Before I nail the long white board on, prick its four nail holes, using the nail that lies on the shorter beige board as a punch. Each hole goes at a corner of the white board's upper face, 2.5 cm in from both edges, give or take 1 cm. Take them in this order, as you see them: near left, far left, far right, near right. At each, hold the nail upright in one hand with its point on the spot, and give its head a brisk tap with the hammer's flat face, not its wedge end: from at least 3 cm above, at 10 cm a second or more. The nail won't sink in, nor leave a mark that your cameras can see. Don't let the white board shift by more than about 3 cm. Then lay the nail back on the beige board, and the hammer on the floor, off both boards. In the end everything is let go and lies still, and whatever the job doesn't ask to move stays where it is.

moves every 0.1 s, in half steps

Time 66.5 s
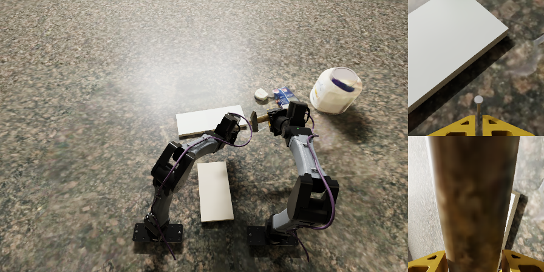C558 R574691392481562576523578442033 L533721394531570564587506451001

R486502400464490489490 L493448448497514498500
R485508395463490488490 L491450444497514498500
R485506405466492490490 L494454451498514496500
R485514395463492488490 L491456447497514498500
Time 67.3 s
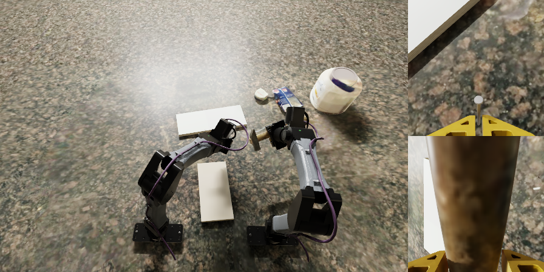C558 R572697374485582556535557426033 L525719378526581552585506447001

R483522394462492489490 L492470450495514497500
R483532387457490489490 L491472447494514498500
R484544378451490487490 L489476443492514497500
R487544384453492489490 L492478450495514497500
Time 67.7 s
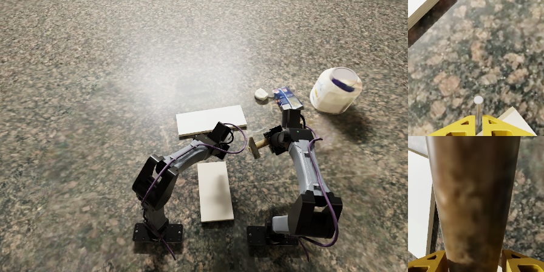C558 R570699366487588546541547422033 L520719369523587545583506445001

R486558374448492488490 L490482446492514497500
R489570366442492486490 L489486443492514497500
R490566372445492489490 L494486451493514496500
R492570369442490486490 L491490447492514497500
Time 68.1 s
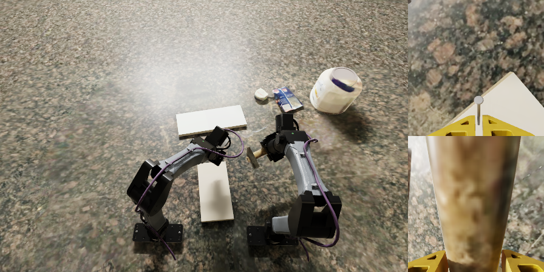C558 R569705358491594534546534418033 L515721361520591537582506443001

R495578368440490485490 L491494444489514498500
R496570376445492486490 L495494452492512497500
R498580375442492486490 L492500450492512497500
R500582379442494486490 L493504452492512497500
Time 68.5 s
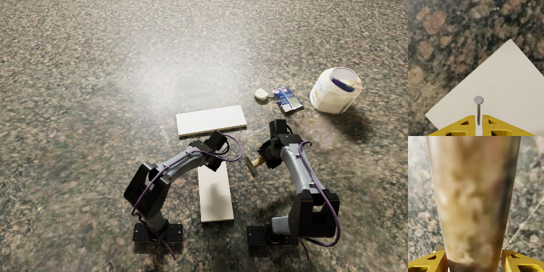C558 R567713351495597523550523416033 L511724354515594530580506440001

R501582384442494486490 L493506455492512495500
R503580392450496489490 L499502464494512494500
R505570403458498492490 L506500473495512492500
R505560411464498493490 L510496478498510492500
